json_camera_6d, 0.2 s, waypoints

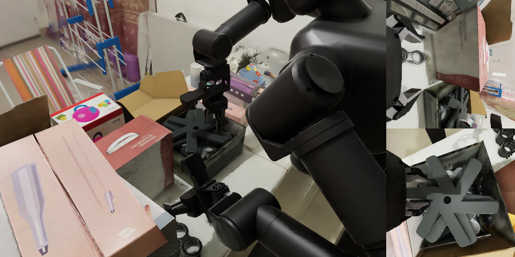R 79 -16 1117, 4 79 62, -53 -50 68, 57. L -39 191 868, -54 9 84, 74 -42 52, 107. Camera 830, 0 -77 -64
{"right": {"position": [0.079, -0.016, 1.117], "rotation": [-0.844, 0.359, -0.398, -0.534, -0.503, 0.680], "gripper": 0.057}, "left": {"position": [-0.039, 0.191, 0.868], "rotation": [-0.393, -0.905, -0.160, 0.744, -0.416, 0.523], "gripper": 0.107}}

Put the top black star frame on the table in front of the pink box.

{"right": {"position": [0.079, -0.015, 1.120], "rotation": [-0.844, 0.364, -0.394, -0.533, -0.499, 0.683], "gripper": 0.050}, "left": {"position": [-0.039, 0.191, 0.868], "rotation": [-0.393, -0.905, -0.160, 0.744, -0.416, 0.523], "gripper": 0.107}}
